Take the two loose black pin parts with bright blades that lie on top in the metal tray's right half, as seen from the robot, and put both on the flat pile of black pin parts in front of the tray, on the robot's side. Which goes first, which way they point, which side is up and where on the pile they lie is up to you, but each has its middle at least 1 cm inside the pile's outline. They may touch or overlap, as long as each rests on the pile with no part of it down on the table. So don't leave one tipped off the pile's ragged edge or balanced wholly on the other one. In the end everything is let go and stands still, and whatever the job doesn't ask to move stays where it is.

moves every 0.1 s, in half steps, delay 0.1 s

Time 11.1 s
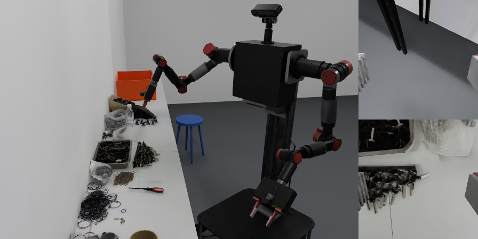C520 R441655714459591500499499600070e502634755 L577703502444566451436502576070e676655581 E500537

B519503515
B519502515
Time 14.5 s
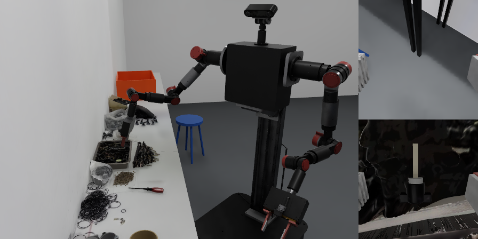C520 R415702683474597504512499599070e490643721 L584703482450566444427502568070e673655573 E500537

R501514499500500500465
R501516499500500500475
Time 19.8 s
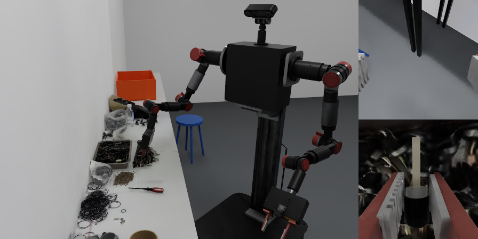C520 R445715665474597502512501599017e509651717 L584703482450566444427502568070e673655573 E500537

R500502500499500501519
R500502500500500500514
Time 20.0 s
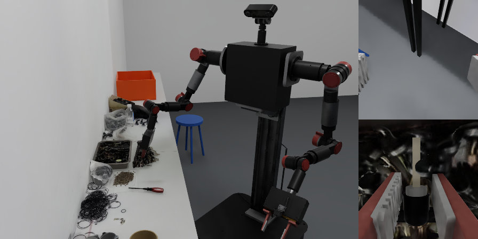C520 R445715665474596502512501599027e510651717 L584703482450566444427502568070e673655573 E500537

hold
hold
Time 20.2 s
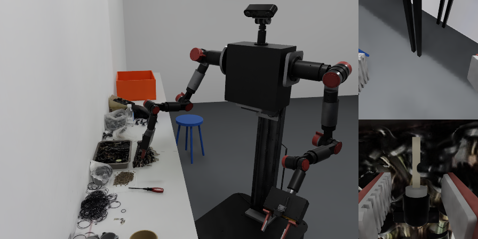C520 R445715665474596502512501599035e510651717 L584703482450566444427502568070e673655573 E500537

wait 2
R500488500
R500478500
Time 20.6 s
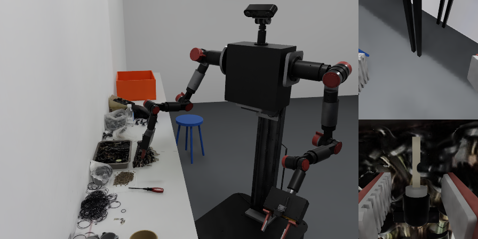C520 R445715665474597502512501599035e510651717 L584703482450566444427502568070e673655573 E500537

R499474501
R499472501
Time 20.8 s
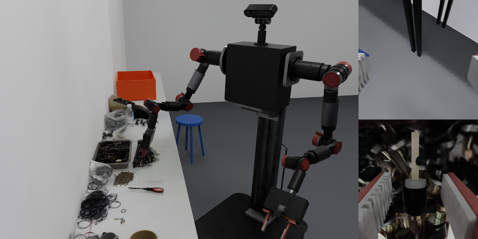C520 R446713666474597503512500599035e510651717 L584703482450566444427502568070e673655573 E500537

R497472503
R497472503
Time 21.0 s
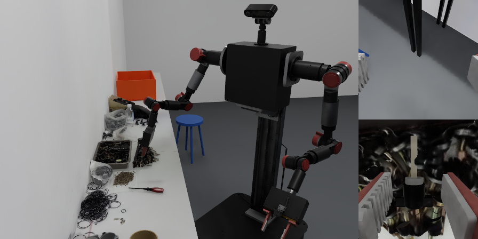C520 R446710666474597503512500599035e509651717 L584703482450566444427502568070e673655573 E500537

R494472505
R494474505
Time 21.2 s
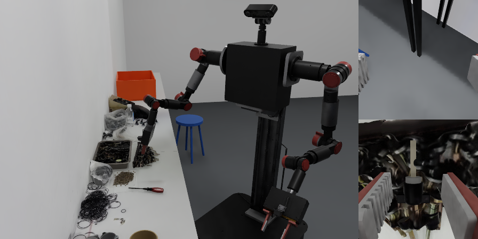C520 R445707666474597503512500599035e508651717 L584703482450566444427502568070e673655573 E500537

R491474505
R490474507
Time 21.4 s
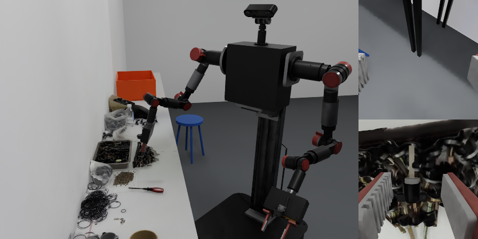C520 R445705667474597503512500599035e507651717 L584703482450566444427502568070e673655573 E500537

R494486505
R499496501
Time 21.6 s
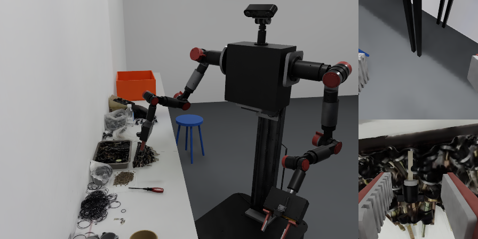C520 R444702667474597503512500599035e506650717 L584703482450566444427502568070e673655573 E500537

hold
hold
